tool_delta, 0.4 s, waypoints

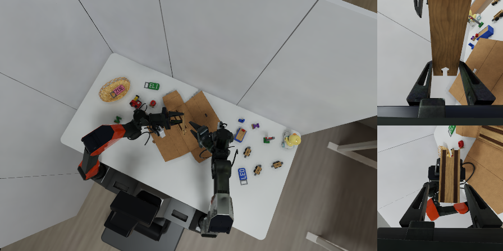R 14 873 173, -63 43 64, 13 88 -45, 57. L -31 918 229, 99 -10 5, 11 87 -48, 41. Camera 1103, 0 98 20, 100 0 0

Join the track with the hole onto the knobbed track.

R500500500500500500501 L501495501501500501489
